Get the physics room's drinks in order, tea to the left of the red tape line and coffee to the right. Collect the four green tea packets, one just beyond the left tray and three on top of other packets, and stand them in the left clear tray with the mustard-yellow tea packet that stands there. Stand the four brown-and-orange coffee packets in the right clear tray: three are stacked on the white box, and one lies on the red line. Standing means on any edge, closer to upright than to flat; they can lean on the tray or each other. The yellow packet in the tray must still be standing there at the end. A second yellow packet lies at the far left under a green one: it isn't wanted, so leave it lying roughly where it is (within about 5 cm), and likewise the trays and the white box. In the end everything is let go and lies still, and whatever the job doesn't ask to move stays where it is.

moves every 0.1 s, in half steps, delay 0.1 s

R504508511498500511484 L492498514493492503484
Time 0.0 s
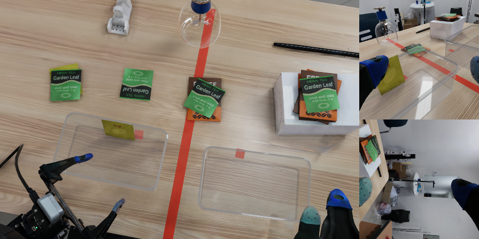C572 R550656274513510599505401509095e519625182 L468693288580490559560506420094e422650232

R506516523498500523484 L485494531487486505484
R513522538498500535491 L474492546477476508491
R517532546496502543500e559540520 L466492555472472511500
R518534554496502545500e562546527 L464488558470468512500
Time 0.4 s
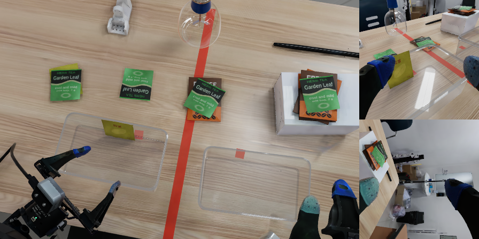C572 R552659279512514598523403511079e524630184 L465692295573503569569499427079e420648228

R517536556495498548500 L463490562468468514500
R519534556495500550500 L463488562468466512500
R520534555497502547500 L461488564470466512500
R522532555497502547500 L463490564470466512500
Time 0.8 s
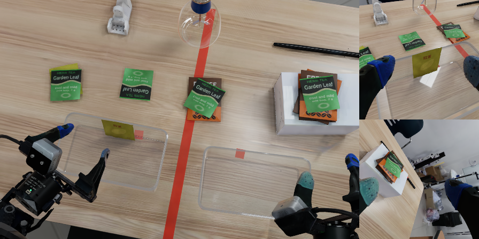C572 R556665290507520598555418513079e534639191 L458692308554528579584492446079e419646225

R524532554495502550500 L462492568470466512500
R524530554495500548500 L463488572472466511500
R526530554495502548500 L463490576472466511500
R528530554495502548500 L464492578474466511500
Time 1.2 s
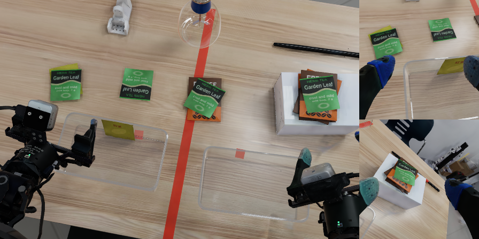C572 R560672301500525597581443515079e539648202 L449693319530555578595491470079e421649229

R526530554495502550500 L464494582476466511500
R529530558495502550500 L466512590473468509500
R527530560495502550500 L467528596473470509500
R525536569494502544500e547504579 L474548592481476508500
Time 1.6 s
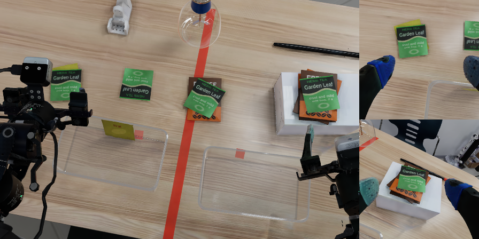C572 R566677312491527596596476515079e544653215 L441697333506573568600497494079e425654244

R519544578495502540500e549496587 L487562584491484504500
R513554557494502523500 L498564553496490501500
R507558535496502511500 L504556532498494500500
R500540512 L505528517
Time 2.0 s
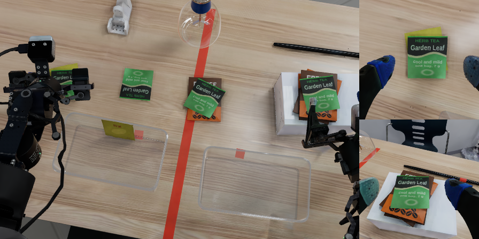C572 R569686325487527595599498514079e550654230 L437711344496579561600501505079e432656260

R498518502 L506508509
L503496507
L503498506
L503498504
